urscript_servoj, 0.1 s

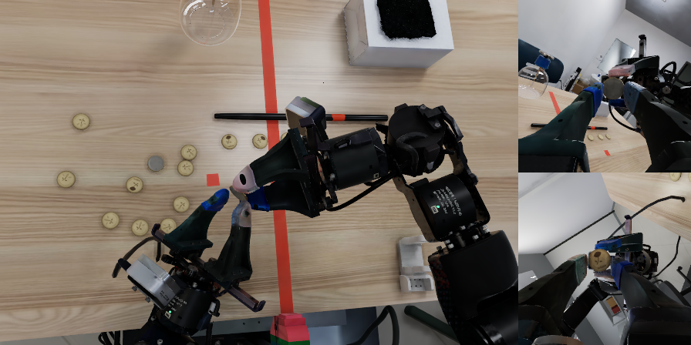R joints 21 1 -19 68 82 -25 -84, 237 98 200, -22 93 -30, -39 -36 -85, 24. L joints 10 -27 42 64 -32 -30 -77, 228 107 200, 82 -38 43, -57 -62 53, 24. Camera 151 201 701, 20 -24 -95, -6 -97 23
servoj([0.3652, 0.0164, -0.3229, 1.1883, 1.4333, -0.4411, -1.4622]) # right
rq_move(189) # right
servoj([0.1822, -0.4751, 0.7382, 1.1224, -0.5653, -0.5311, -1.3368]) # left
rq_move(189) # left

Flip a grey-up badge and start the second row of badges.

servoj([0.3640, 0.0172, -0.3312, 1.1910, 1.4347, -0.4402, -1.4647]) # right
rq_move(223) # right
servoj([0.1830, -0.4757, 0.7378, 1.1225, -0.5649, -0.5315, -1.3366]) # left
rq_move(148) # left
